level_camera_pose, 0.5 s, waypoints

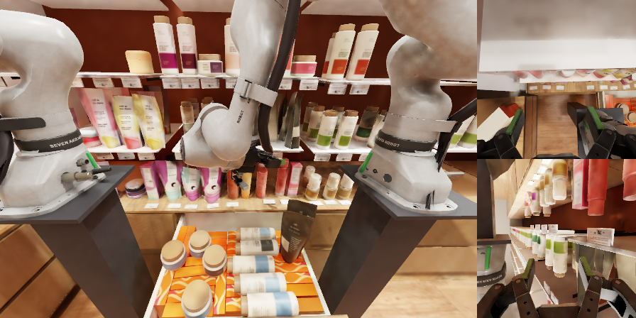R 145 285 555, 85 29 43, -47 6 88, 68. L -700 -105 547, 0 87 49, 100 -2 4, 91. Camera 851, 1 46 89, 100 -1 0
R536571389585529543453506588068 L325474387500587549600498504091

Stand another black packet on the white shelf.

R533619365594523477520516597068
